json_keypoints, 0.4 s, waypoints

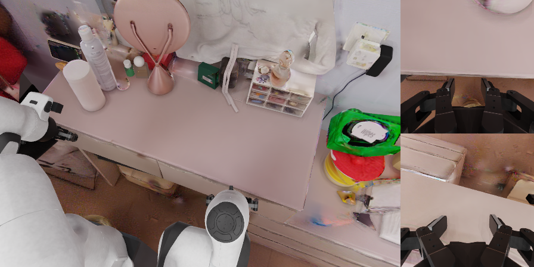R 258 22 120, 41 -3 -91, -18 98 -12, 64. L 291 586 140, 33 -2 -94, -1 -100 2, 40. Camera 10 44 951, 45 14 -88, 30 -95 0
{"right": {"points": [208.3, 26.0, 229.4, 265.2, -19.2, 125.0, 250.2, 63.4, 115.3]}, "left": {"points": [251.0, 588.6, 253.0, 290.6, 556.2, 140.3, 291.0, 616.1, 139.2]}}

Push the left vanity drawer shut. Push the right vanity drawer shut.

{"right": {"points": [169.6, 32.2, 248.8, 229.0, -11.9, 145.4, 213.6, 70.6, 135.8]}, "left": {"points": [212.0, 591.4, 268.6, 252.9, 559.5, 156.4, 253.1, 619.1, 155.3]}}
